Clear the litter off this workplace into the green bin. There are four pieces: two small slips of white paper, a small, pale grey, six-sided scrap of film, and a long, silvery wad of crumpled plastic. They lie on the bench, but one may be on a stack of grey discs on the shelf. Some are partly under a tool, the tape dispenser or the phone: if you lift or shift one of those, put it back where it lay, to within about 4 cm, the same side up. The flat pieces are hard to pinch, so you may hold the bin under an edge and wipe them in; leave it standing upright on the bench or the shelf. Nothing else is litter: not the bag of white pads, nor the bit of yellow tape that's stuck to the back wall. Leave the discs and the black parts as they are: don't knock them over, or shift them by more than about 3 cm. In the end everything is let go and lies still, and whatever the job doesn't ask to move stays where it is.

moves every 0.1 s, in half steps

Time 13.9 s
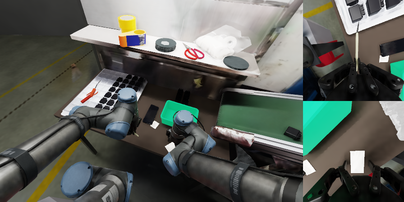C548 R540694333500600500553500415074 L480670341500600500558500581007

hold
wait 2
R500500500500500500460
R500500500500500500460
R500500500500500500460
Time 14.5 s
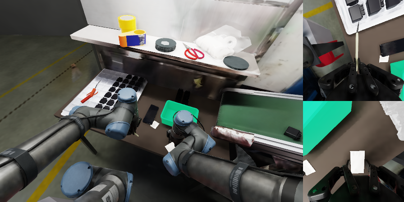C548 R540694333500600500553500415051 L480670341500600500558500581007

R500500500500500500460
R500502500500500500460
R500500500500500500460
R500500500500500500460
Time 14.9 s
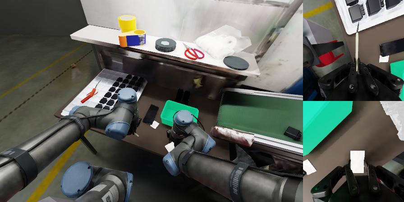C548 R540693333500600500553500415046 L480670341500600500558500581007

R500500500
R500500500
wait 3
R500494500
R500488500
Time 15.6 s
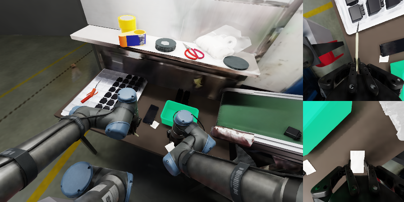C548 R540693333500600500553500415046 L480670341500600500558500581007

R498478501
R498470501
R499478503
R501478502
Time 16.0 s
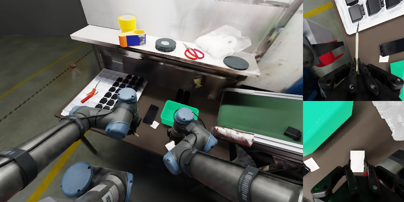C548 R540689333500600500553500415046 L480670341500600500558500581007

R500476500
R500478500
R500488500
hold
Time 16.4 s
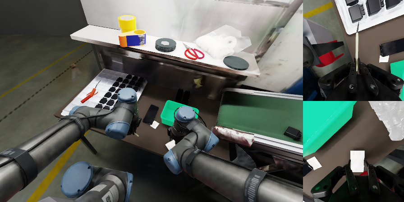C548 R540686333500600500553500415046 L480670341500600500558500581007

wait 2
R497490511
R493460536
R491416570
R495370596
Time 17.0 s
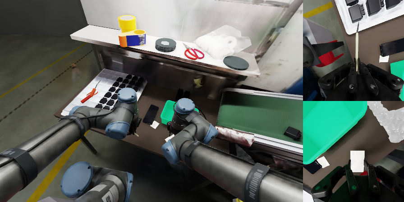C548 R539677340500600500553500415046 L480670341500600500558500581007

R506332609
R521308605
R537302589
R546314565
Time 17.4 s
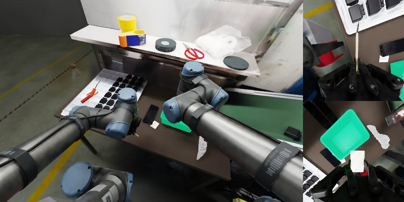C548 R543643358500600500553500415046 L480670341500600500558500581007

R543346543
R530400522
R516454510
R505488503
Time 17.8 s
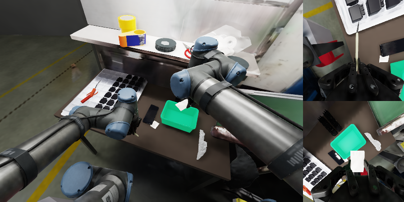C548 R548627362500600500553500415046 L480670341500600500558500581007

hold
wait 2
R499516509
R498558532
R499618561
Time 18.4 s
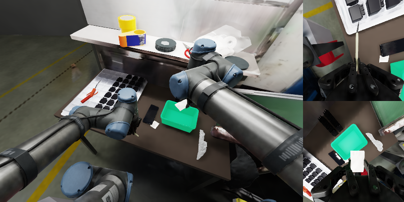C548 R548632366500600500553500415046 L480670341500600500558500581007

R504674578
R513708578
R522722567
R529710550
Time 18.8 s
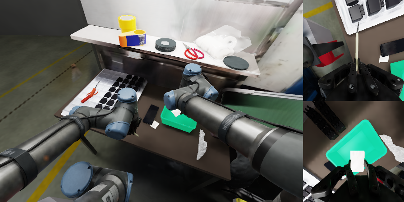C548 R550668379500600500553500415046 L480670341500600500558500581007

R529674531
R523616513
R512554505
R504516501
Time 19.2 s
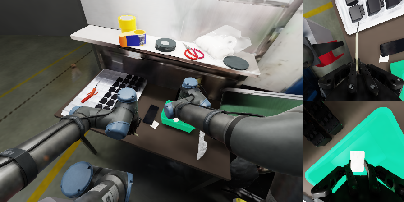C548 R553686382500600500553500415046 L480670341500600500558500581007

hold
hold
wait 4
R500498500500500500514
R500496500500500500514
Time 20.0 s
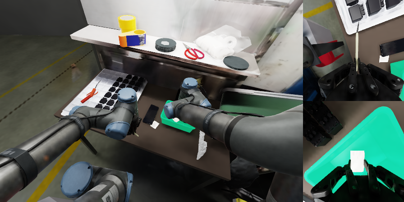C548 R553687382500600500553500415049 L480670341500600500558500581007

R500494500500500500514
R500492500500500500509
R500492500
R500494500
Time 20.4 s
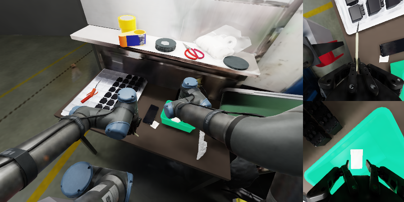C548 R553686382500600499553499415060 L480670341500600500558500581007

R499496503
R499496503
hold
hold
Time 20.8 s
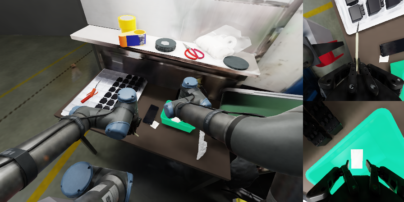C548 R553686382500600500553500415060 L480670341500600500558500581007

hold
R510482497
R537438486
R577376467
R613324440
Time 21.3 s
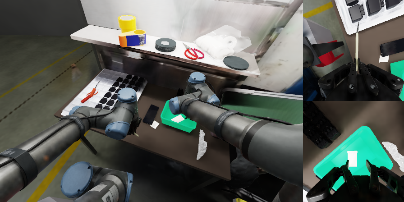C548 R562672379500600500553500415060 L480670341500600500558500581007

R635294410
R642290380
R637302359
R621332354
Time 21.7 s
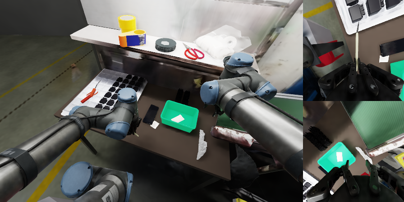C548 R587635357500600500553500415060 L480670341500600500558500581007

R593372371
R559422409
R524466458
R505494488
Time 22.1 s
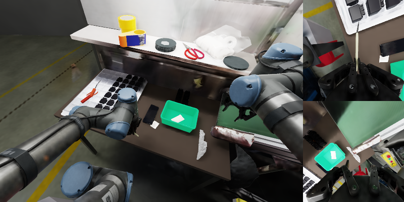C548 R597621343500600500553500415060 L480670341500600500558500581007

hold
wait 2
R520486489
R569446459
R625396413
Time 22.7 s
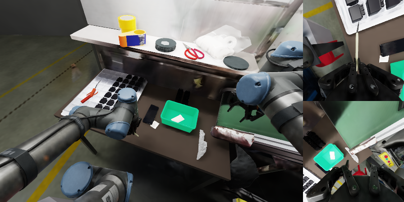C548 R604616338500600499553499415060 L480670341500600500558500581007

R651366375
R634372362
R591408391
R540456443
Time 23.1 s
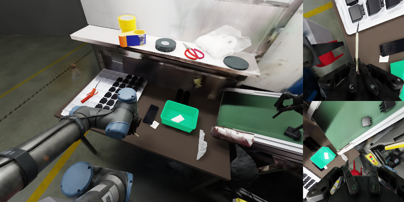C548 R625596317500600500553500415060 L480670341500600500558500581007

R510488486
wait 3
L508500504
L533500510
L573502516
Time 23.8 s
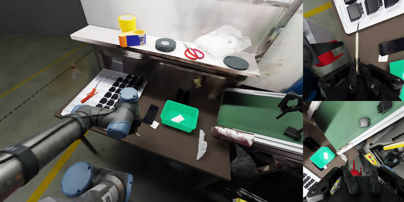C548 R625595316500600500553500415060 L484670342500600500558500581007

L615508517
L651520512
L680532496
L697546472
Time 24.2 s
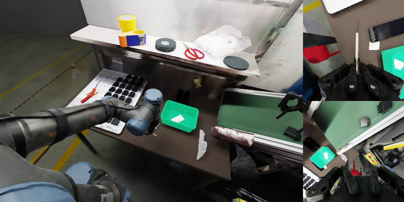C548 R625595316500600500553500415060 L511674343500600500558500581007

L703558447
L693566427
L668566416
L628558421
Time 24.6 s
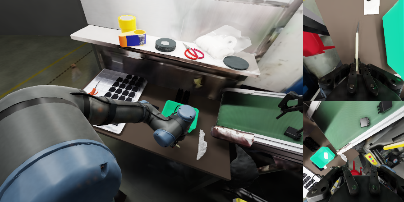C548 R625595316500600500553500415060 L544685330500600500559500581007

L580540443
L536520474
L509504495
hold
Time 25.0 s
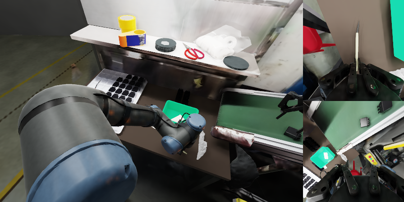C548 R625595316500600500553500415060 L551689325500600500559500581007

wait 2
L500510500
L500518500
L500520500
L499516498
L499514498
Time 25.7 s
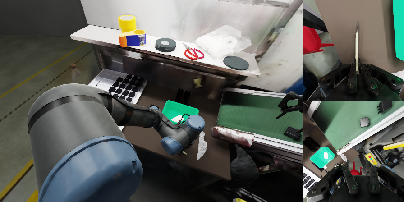C548 R625595316500600500553500415060 L552691325500600500559500581007

L499512498
L499510498
L497506499
L497506499
